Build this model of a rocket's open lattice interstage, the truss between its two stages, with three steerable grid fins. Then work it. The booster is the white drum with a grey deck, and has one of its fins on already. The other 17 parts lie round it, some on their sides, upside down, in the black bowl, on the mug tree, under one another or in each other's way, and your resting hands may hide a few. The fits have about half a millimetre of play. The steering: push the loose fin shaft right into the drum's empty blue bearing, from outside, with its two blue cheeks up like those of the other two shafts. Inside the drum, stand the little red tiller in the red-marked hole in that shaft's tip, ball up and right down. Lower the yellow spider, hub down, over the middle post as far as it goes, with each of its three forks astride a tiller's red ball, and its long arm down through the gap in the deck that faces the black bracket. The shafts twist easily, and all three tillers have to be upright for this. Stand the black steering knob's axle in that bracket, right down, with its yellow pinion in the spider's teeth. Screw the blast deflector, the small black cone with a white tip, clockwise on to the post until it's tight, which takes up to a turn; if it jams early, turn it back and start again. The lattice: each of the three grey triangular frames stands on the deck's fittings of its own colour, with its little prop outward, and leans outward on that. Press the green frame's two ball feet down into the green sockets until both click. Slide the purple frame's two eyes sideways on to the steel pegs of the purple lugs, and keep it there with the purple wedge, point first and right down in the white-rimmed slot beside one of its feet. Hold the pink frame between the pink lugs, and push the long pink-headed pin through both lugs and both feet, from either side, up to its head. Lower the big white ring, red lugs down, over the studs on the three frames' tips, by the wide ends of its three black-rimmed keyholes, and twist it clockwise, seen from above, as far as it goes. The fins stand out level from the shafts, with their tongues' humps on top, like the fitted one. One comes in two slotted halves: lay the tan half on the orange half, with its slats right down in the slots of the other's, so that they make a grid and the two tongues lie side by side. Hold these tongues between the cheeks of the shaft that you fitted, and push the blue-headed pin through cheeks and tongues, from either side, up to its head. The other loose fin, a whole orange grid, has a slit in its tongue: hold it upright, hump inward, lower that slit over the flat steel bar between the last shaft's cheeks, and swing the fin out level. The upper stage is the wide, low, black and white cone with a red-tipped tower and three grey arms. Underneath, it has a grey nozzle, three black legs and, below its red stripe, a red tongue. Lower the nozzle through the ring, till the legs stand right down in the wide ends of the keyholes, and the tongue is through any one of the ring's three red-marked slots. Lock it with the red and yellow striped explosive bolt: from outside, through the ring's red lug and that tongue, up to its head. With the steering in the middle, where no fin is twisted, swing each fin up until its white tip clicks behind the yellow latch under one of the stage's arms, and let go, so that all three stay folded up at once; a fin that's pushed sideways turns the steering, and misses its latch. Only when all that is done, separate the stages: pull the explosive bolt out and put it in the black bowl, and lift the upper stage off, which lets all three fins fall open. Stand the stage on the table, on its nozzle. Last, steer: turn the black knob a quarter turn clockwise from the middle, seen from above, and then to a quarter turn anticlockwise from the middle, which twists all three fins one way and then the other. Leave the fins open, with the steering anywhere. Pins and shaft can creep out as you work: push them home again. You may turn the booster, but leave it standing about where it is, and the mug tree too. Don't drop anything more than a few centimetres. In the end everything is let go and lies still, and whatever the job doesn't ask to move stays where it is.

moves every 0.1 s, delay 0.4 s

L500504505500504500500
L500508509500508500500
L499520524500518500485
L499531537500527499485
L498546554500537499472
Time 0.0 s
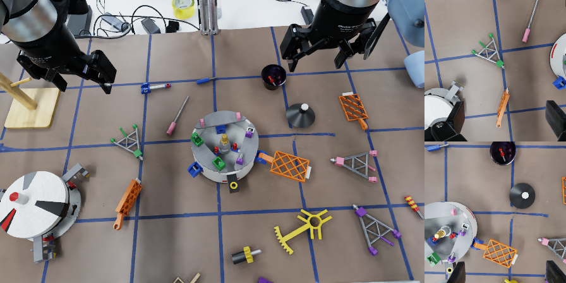C565 R548609348498600505600502508087 L435610338499600506600502493088

L498557568500544499472
L498565577501548498473
L498570582501550498476
L498574584501550498480
L498575585501550499483
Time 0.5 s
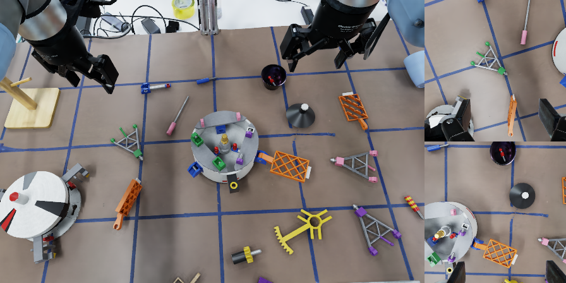C565 R548609348498600505600502508087 L435617346500600506596501472075

L498578584501549499492
L498580583501548499494
L498582578501545499500
L499584574500543499500
L499581562500536499500
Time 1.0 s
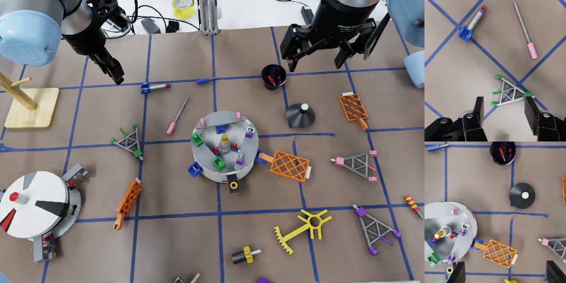C565 R548609348498600505600502508087 L434638370505600505570500428047

L500578552500529499500
L501571538500520499500
L501564527500512499500
L502558517500507499500
L502554510500503500500
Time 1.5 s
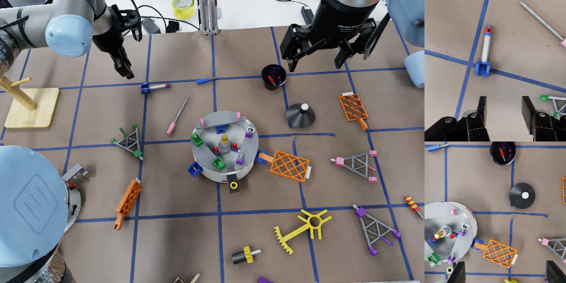C565 R548609348498600505600502508087 L433662393508600502530500405043

L502547505
L503542502
L502530501
L502520500
L501511500
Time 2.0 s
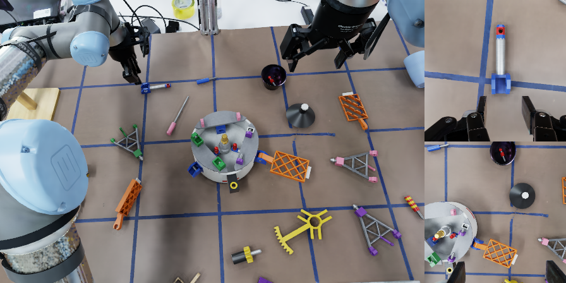C565 R548609348498600505600502508087 L433682401509600501517499401043

L501506500
L500503500
L500502500
hold
hold
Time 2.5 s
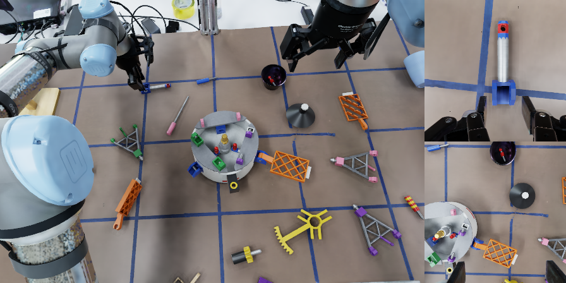C565 R548609348498600505600502508087 L434690401508600501517499401043

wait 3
L502504500
L503509500
L503515500
L503519500
L502518500
L502516500
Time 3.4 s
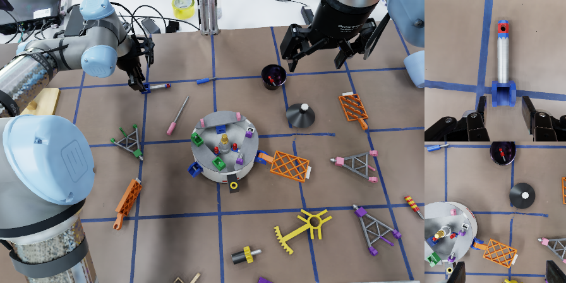C565 R548609348498600505600502508087 L434691401508600501517499401043

L501511500
L501507500
L500504500500500500460
L500502500500500500460
L500501500500500500460
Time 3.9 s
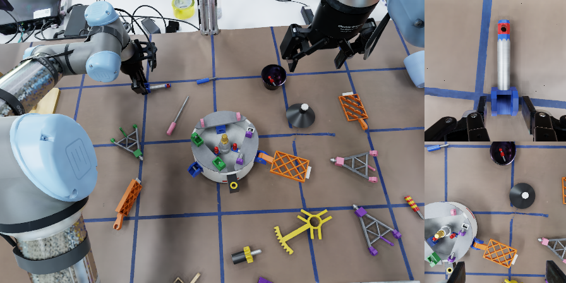C565 R548609348498600505600502508087 L435696401508600501517499401043

hold
L500500500500500500470
L500500500500500500471
L500500500500500500471
hold
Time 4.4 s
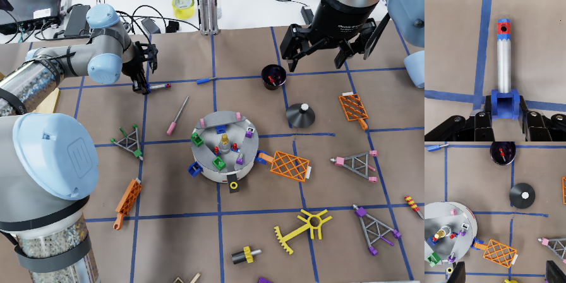C565 R548609348498600505600502508087 L435697401508600501517500401030

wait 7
L500493500
L500486500
L500474500
L500463501
L503453502501504500490
L506448502501508500490
L517450503501517500490
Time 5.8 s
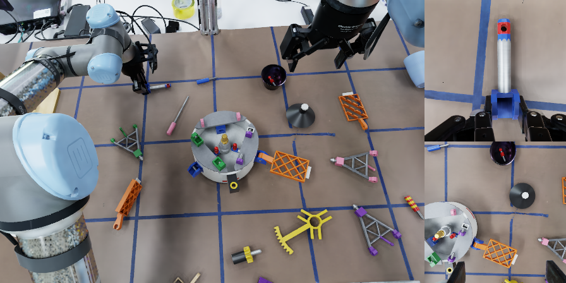C565 R548609348498600505600502508087 L435697401508600501517499401030

L527453504501526500490
L544462505501539500490
L559471506501550500490
L571482506501558500490
L580493505501564500490
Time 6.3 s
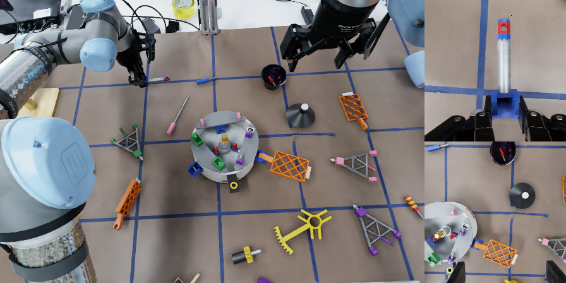C565 R548609348498600505600502508087 L436685401508600500510499401030

L586501504501567500490
L589506502500568500490
L590510497500567500490
L591513492500567500490
L582512483500558500490
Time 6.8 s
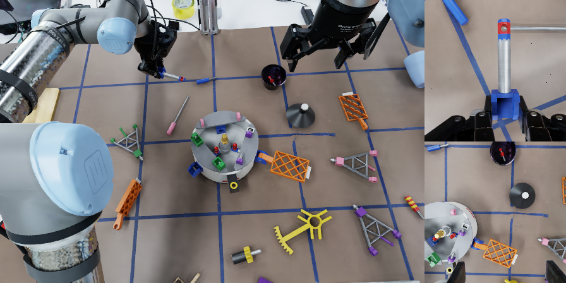C565 R548609348498600505600502508087 L454678403507600496460499408030

L573511476500550500490
L557508469500537500490
L543506465500526500490
L530504463500516500490
L520499464501509499490
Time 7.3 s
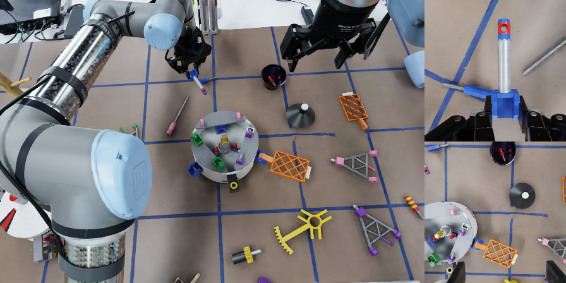C565 R548609348498600505600502508087 L481681402503600492411499455030

L513497467501504499490
L509497470
L506496479
L504496486
L503496493
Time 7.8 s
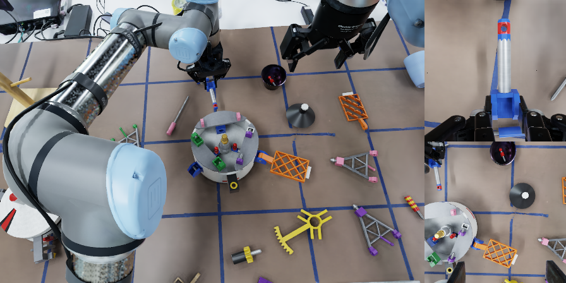C565 R548609348498600505600502508087 L493684392501600491402499480030

L502496497
L501496499
L501496500
L501496501
L501497501
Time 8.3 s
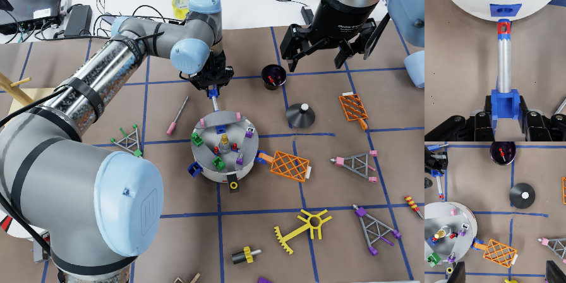C565 R548609348498600505600502508087 L495684386501600491402500481030

hold
hold
hold
hold
L500500498
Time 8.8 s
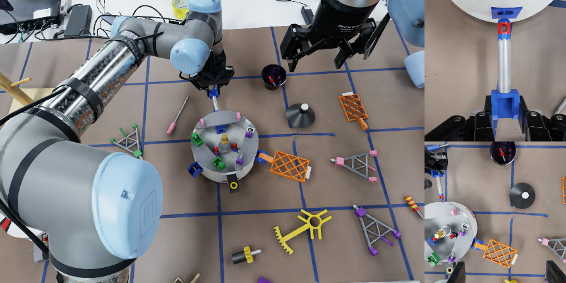C565 R548609348498600505600502508087 L495683385502600491402500481030

L499501495500501501490
L499501494
L499501492
L500501493
L500501493
L500501494
L500502494
L500502495
L500501496
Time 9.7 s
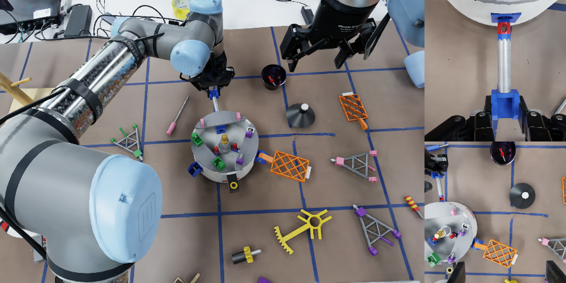C565 R548609348498600505600502508087 L496682384501600492402500482030

L500501497
L500501498
hold
hold
hold
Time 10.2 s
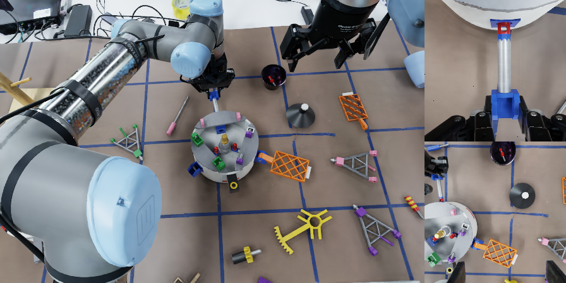C565 R548609348498600505600502508087 L496683383501600492402500482030

L501501493
L502501488
L503501480
L504500473
L505500469
L505500466
L505500466
L505500467
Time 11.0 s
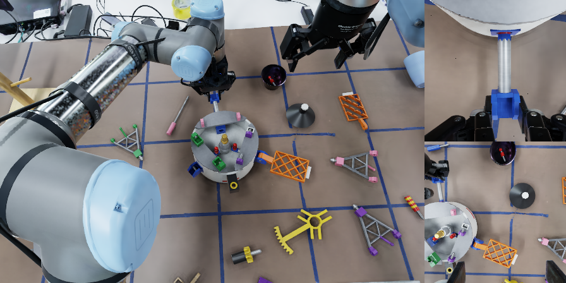C565 R548609348498600505600502508087 L496683380501600492402499482030

L504500473
L504500479
L503500486
L502500490
L501500494
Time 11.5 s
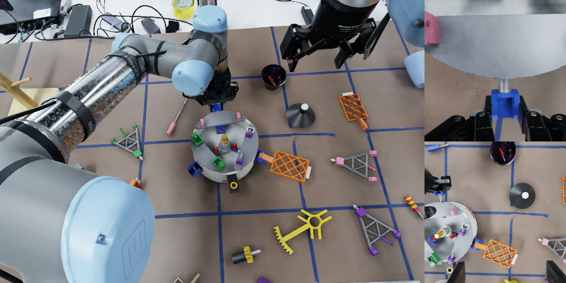C565 R548609348498600505600502508087 L498683370501600492402499482030

L501500496
hold
hold
hold
hold
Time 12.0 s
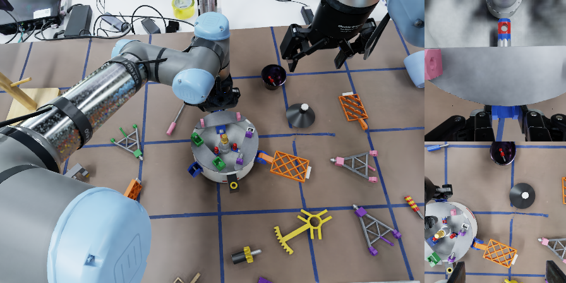C565 R548609348498600505600502508087 L499683366501600492402499482030

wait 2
L498500500500499499490
L497500500500497499490
L495500500500495499490
L493500500500494500490
L492500500500493500490
L491500500500492500490
L490500500500492500490
L490500500500491500490
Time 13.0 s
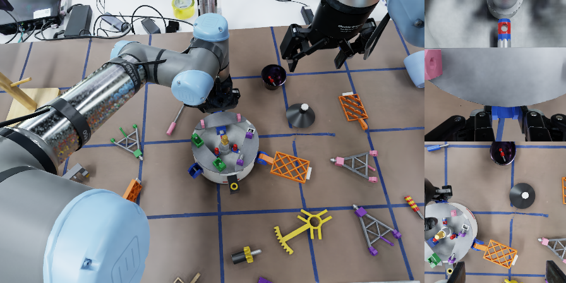C565 R548609348498600505600502508087 L499683365502600492402500480030

L490500500500491500490
L490500500500491500490
L490500500501491500490
L490500500501491500490
L491500500501492500490
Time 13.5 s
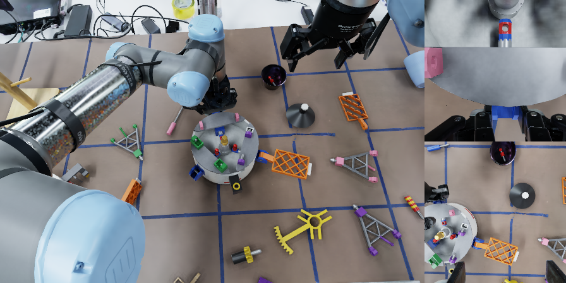C565 R548609348498600505600502508087 L497683364503600491404500473030

L491500500500493500490
L493500501500495500490
L495500501500496500490
L496500501
L497500502
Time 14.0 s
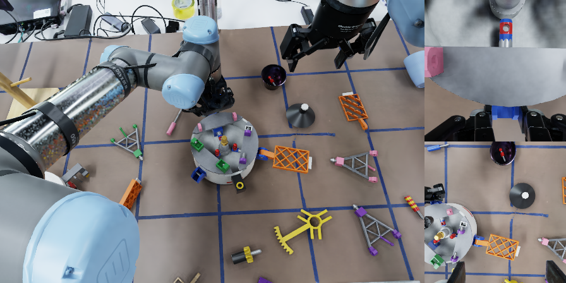C565 R548609348498600505600502508087 L495683363503600492407500464030

L497500502
L498500502
L498500502
L498500502
hold
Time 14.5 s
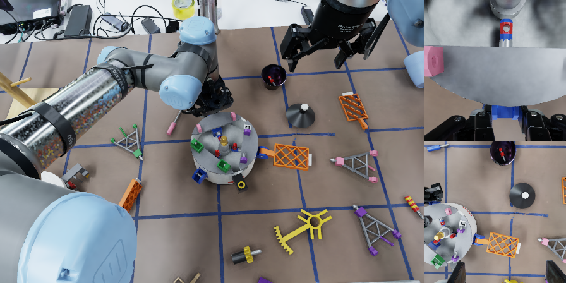C565 R548609348498600505600502508087 L494683363504600492408500461030

hold
hold
hold
hold
L500501498500499500490
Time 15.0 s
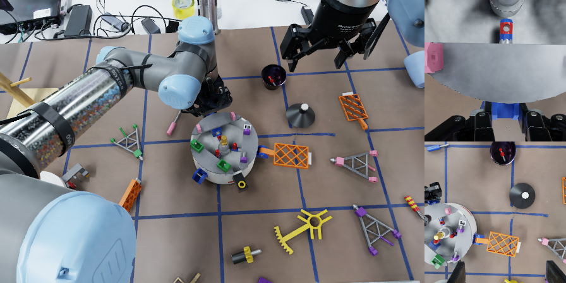C565 R548609348498600505600502508087 L493683364504600492408500460030

L498501498500497500490
L497501497500495500490
L495500496500493500490
L494500495500492500490
L493500495500492500490
L493500495500492500490
L493500495500492500490
L494500495500491500490
L494500494500491500490
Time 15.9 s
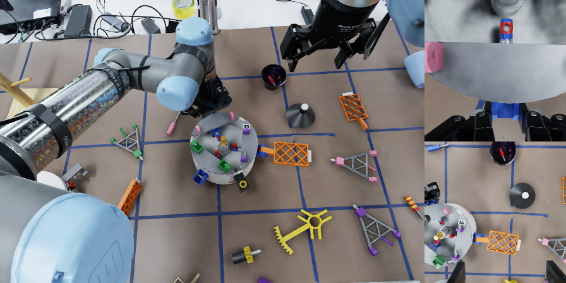C565 R548609348498600505600502508087 L492683363504600493410500456030

L494500494500491500490
L494500494500491500490
L494500494500491500490
L494500494500491500490
L494500494500491500490
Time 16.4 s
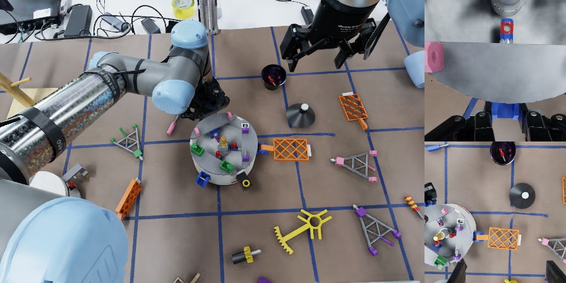C565 R548609348498600505600502508087 L489683361504600493414500448030

L495500494500491500490
L495500494500491499490
L495500494499491499490
L495500494499492499490
L495500494499492499490
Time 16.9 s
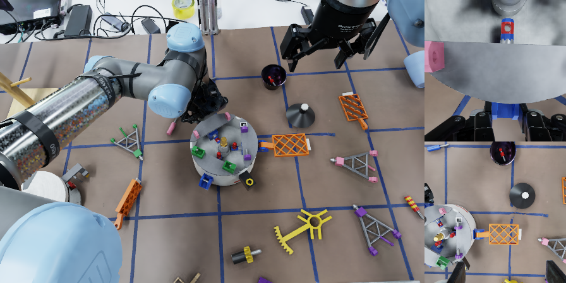C565 R548609348498600505600502508087 L487683360504600494419500441030

L497500495500494500490
L498500497500496500490
L500500498
hold
hold
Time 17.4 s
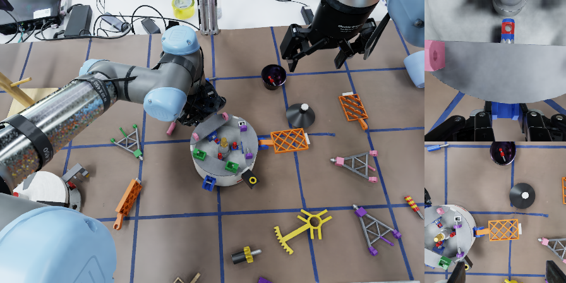C565 R548609348498600505600502508087 L486683358505600494425500434030

hold
hold
hold
L501500499500502500490
hold
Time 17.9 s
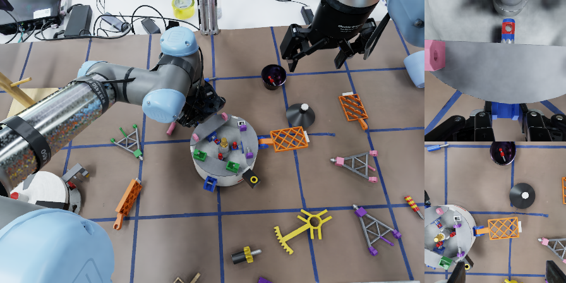C565 R548609348498600505600502508087 L485683358505600494427500432030

L502500499500504500490
L501500499500505500490
L501500499500505500490
L501500499500505500490
L501500499500504500490
L501500499500503500490
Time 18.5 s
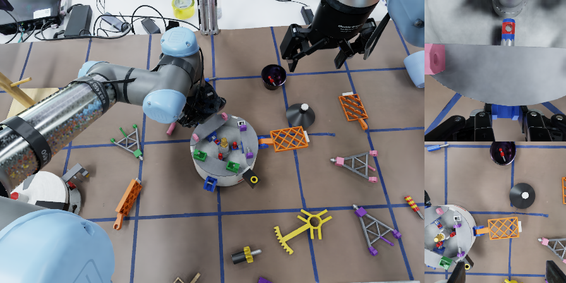C565 R548609348498600505600502508087 L486683357505600494426500433030

hold
hold
hold
hold
L500500500500500500514
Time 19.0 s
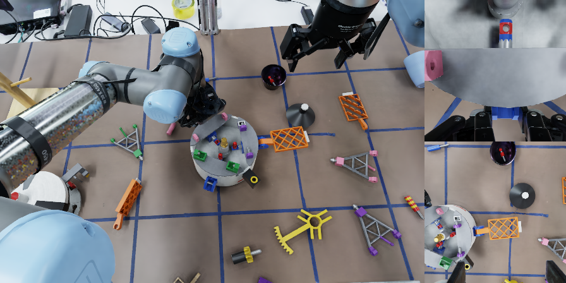C565 R548609348498600505600502508087 L486683357505600494423500437030

L500500500500500500508
L500500500500500500508
L500500500500500500508
L499500500500500500506
hold
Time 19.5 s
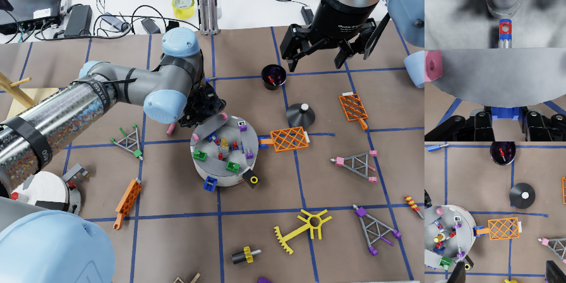C565 R548609348498600505600502508087 L486683357505600494422500437030

hold
hold
hold
hold
hold
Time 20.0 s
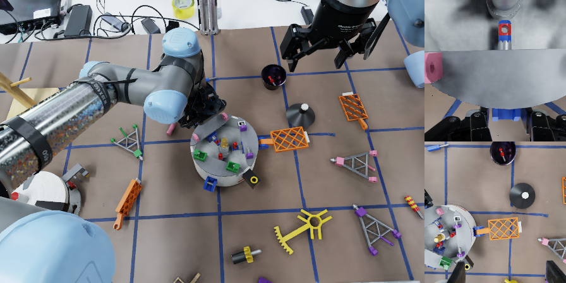C565 R548609348498600505600502508087 L486683357505600494422500437037

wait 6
R500505505500499500495 L500493501
R500510510500497500495 L500485501
R500524526499494500473 L499472502
R501537539499491499473 L498461503
R501551554499489499460 L498451503
R501561565499487499460 L498445503
R502569572498486499460 L500432500501499497500
R502573576498486499463 L502421497501498494500
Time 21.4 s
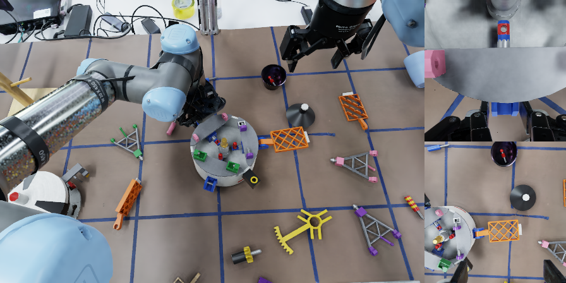C565 R548612350498600505599502510083 L486680357505600494422500437037

R502577577498486499471 L508409490503497490491
R502578577498486499475 L513400485504496486491
R501581575499487499489 L519394478505495483487
R501582574499487498494 L523391473506495481487
R501584568499488499500 L525395470506494480494
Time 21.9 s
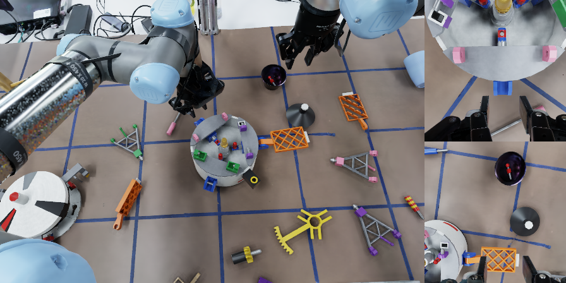C565 R547630369498600503597501523036 L486662358507600494423502437037

R502584563499489499500 L525400469506494480500
R502580551499491499500 L521419474505495484500
R502575541499493499500 L517436479504496487500
R501567529499495499500 L511458486502498492500
R501560520 L507474492501499495500
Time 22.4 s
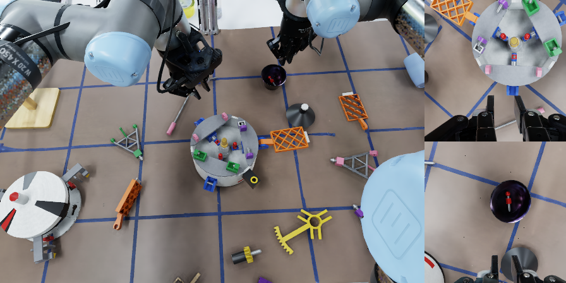C565 R547654391499600501593501536018 L491631351524597501428519434025

R501550512 L504486496
R501542507 L502493498
R501530503 L501496499
R501520501 L500498499
R501512500
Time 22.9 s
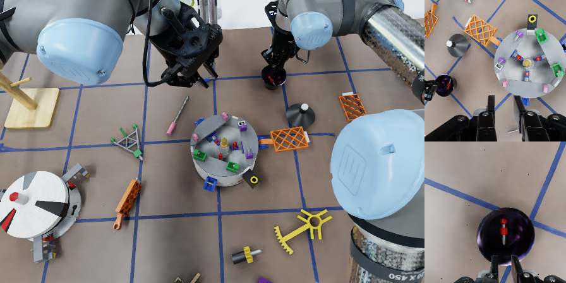C565 R547676403500600500591500543018 L496613346536593506433530432025

R500506500
R500504500
R500502500
hold
hold
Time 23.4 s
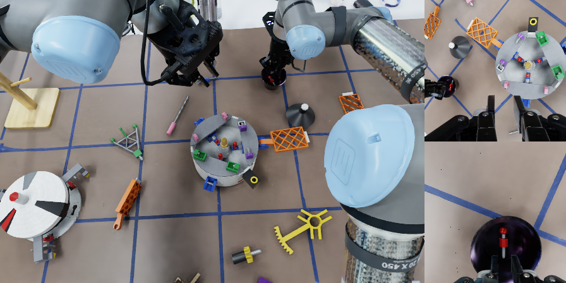C565 R547684404500600500590500543018 L497612345537593506433531432025

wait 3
R501505499
R502511498
R502518498
R503524499
R502527500
R502528500
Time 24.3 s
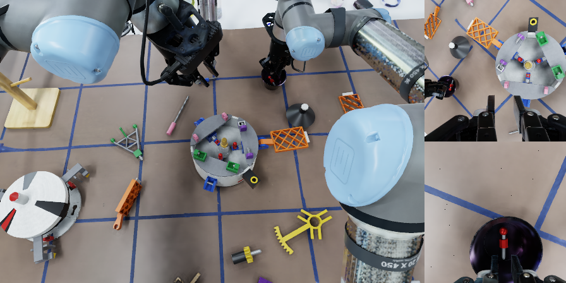C565 R547685404500600500590500543018 L497612345537593506433531432025

R501524500
R501519500
R500515500
R500511500
R500507500
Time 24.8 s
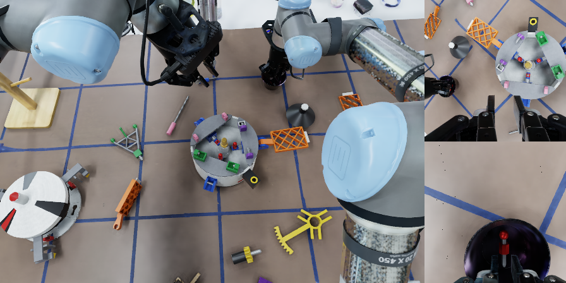C565 R548691404500600500590500543018 L496612345537593506433531432025

R500504500
R500502500500500500482
R500501500500500500482
R500501500500500500482
hold
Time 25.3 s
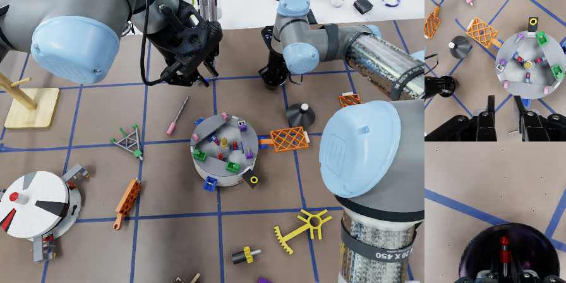C565 R548696404500600500590500543018 L496612345537593506433530432025

R500500500500500500488
R500500500500500500488
R500500500500500500488
hold
hold
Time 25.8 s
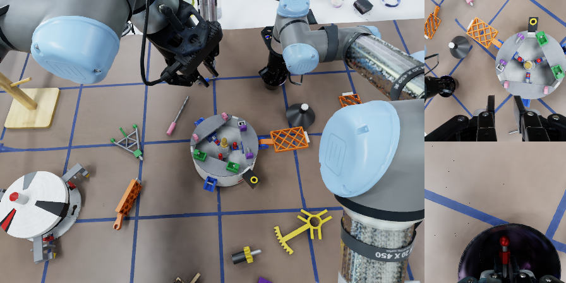C565 R548697404500600500590500543011 L496612345537593506433530432025

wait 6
R500493500
R500485500
R500473500
R500461500
R500452501501499501490
R500448500
R495442496504495504490
R491436491506492507490
R480429478512485515490
R469425465516478522490
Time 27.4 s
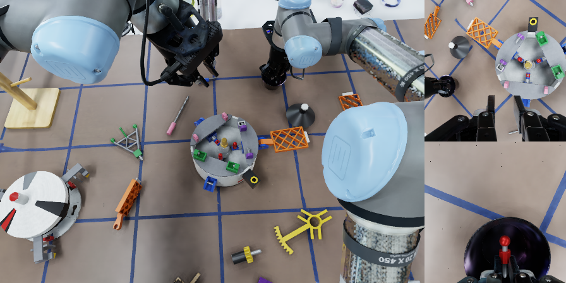C565 R548691404500600499590500543011 L496612345537593506433530432025

R458424452521471529490
R449424441525467533490
R443427433527464536490
R439429427529462538490
R436431424529461538490
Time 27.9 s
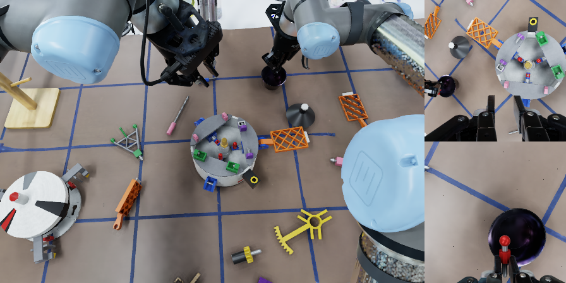C565 R543671399488599506584507553011 L496612345537593506433530432025

R435433422530461539490
R434435420530461539490
R435436420530461539490
R440441425528464537490
R445445430525467534490
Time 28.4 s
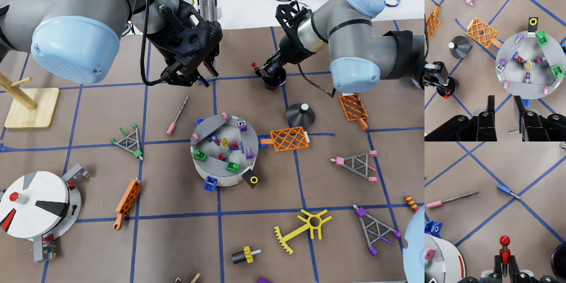C565 R527650379447583518553516583011 L496612345537593506433530432025

R456456444520475527490
R466465457515482520490
R478476472509489513490
R486485483506494507490
R493491491503497504490
